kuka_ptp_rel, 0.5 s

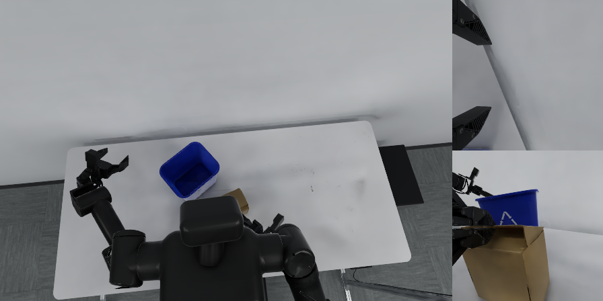R joints 51 -16 1 -113 -86 30 19, 195 -80 183, 69 66 -30, -30 -12 -95, 2. L joints -3 14 32 -95 -17 28 -63, 494 435 236, 76 -32 -56, -39 -92 -1, 103. Camera -10 -43 1512, 35 -2 -94, -6 -100 0

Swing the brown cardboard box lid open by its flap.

R: PTP_REL {A1 3.08, A2 0.77, A3 -1.57, A4 -1.45, A5 -1.07, A6 -1.78, A7 0.99}
R: GRIP(0.0)
